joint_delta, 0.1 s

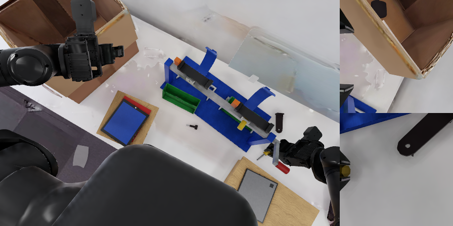R joints -42 -42 75 -47 -119 52 -23, 382 -345 20, -4 19 -98, -38 -91 -16, 17. L joints 59 82 34 -142 123 3 70, 358 347 330, 50 21 -84, 47 -88 6, 75. Camera 159 20 966, 17 9 -98, 47 -88 0

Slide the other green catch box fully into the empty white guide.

R500500500500500500500483 L542592422477436367474496
